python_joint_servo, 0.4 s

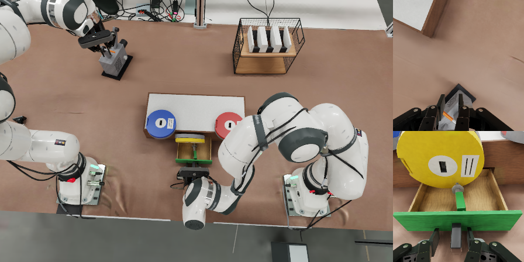R joints 71 41 33 -117 -80 103 158, 49 8 15, 78 5 -62, 3 -100 -3, 48. L joints -1 -14 -12 -130 -3 117 142, 467 415 296, -1 0 -100, -44 90 0, 26. Camera -248 -16 1116, 40 1 -92, 5 -100 1
right.servo_j([1.245, 0.723, 0.574, -2.050, -1.389, 1.800, 2.758])
right.gripper.move(0.048)
left.servo_j([-0.020, -0.250, -0.218, -2.268, -0.048, 2.039, 2.484])
left.gripper.move(0.026)

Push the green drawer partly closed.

right.servo_j([1.225, 0.690, 0.546, -2.070, -1.408, 1.799, 2.736])
right.gripper.move(0.047)
